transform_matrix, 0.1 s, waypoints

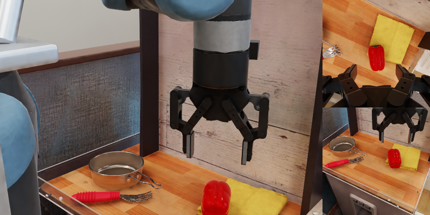R 330 -34 111, 1 0 -100, 44 -90 1, 72. Camera -105 -339 354, 68 66 -31, 69 -72 0
matrix: 0.896 0.445 0.011 0.330 0.445 -0.896 -0.002 -0.034 0.009 0.007 -1.000 0.111; gripper: 0.072

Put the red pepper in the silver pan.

matrix: 0.829 0.559 0.000 0.333 0.559 -0.829 0.001 -0.037 0.001 -0.001 -1.000 0.087
